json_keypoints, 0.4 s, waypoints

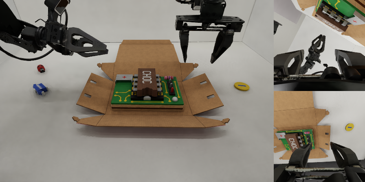R 311 -164 124, 1 0 -100, -9 -100 0, 67. L 282 98 157, 1 -97 -23, 86 12 -49, 67. Camera -110 -3 320, 80 2 -60, 2 -100 -1
{"right": {"points": [310.5, -164.5, 244.5, 315.1, -120.8, 124.7, 307.3, -207.0, 124.2]}, "left": {"points": [281.6, 214.6, 184.5, 319.6, 102.8, 136.1, 244.9, 92.5, 178.6]}}

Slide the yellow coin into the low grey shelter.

{"right": {"points": [329.0, -284.9, 229.9, 334.9, -240.9, 110.2, 325.3, -327.8, 109.7]}, "left": {"points": [307.1, 189.7, 199.4, 319.5, 70.8, 154.7, 294.8, 68.7, 238.2]}}
